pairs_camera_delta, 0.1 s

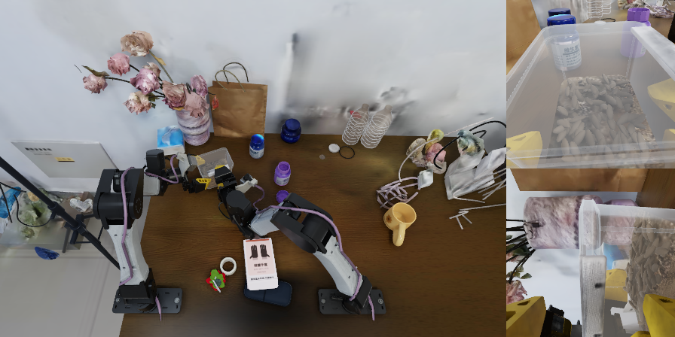R -116 18 1017, -39 -76 52, 1 56 83, 66. L -178 11 1066, 91 -15 40, 35 79 -50, 81. Camera 977, 3 -54 -84

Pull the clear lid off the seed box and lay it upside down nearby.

R: position x=-4 y=-1 z=+5 rotation rx=-0.3 ry=-0.2 rz=-1.0 grip=-43 | L: position x=+0 y=+1 z=+2 rotation rx=-0.7 ry=-0.7 rz=-0.1 grip=-41
